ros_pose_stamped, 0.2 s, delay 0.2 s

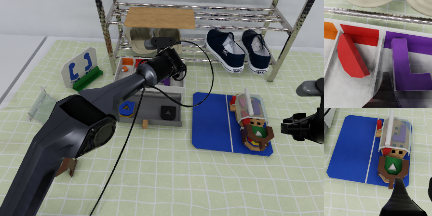R 270 -278 204, 65 6 -76, 9 -100 0, 31. L 555 36 93, 68 11 -73, 15 -99 -1, 55. Camera -20 18 579, 64 1 -77, 5 -100 2
right_pose: {position: {x: 0.2698, y: -0.2778, z: 0.2044}, orientation: {x: -0.936, y: -0.042, z: -0.349, w: 0.014}}
right_gripper: {position: 0.0306}
left_pose: {position: {x: 0.5553, y: 0.0357, z: 0.0926}, orientation: {x: -0.927, y: -0.069, z: -0.368, w: 0.033}}
left_gripper: {position: 0.0548}

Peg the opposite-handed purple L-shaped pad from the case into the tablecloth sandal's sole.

right_pose: {position: {x: 0.2697, y: -0.2778, z: 0.2046}, orientation: {x: -0.936, y: -0.042, z: -0.350, w: 0.014}}
right_gripper: {position: 0.0315}
left_pose: {position: {x: 0.5553, y: 0.0357, z: 0.0926}, orientation: {x: -0.925, y: -0.075, z: -0.372, w: 0.030}}
left_gripper: {position: 0.0125}
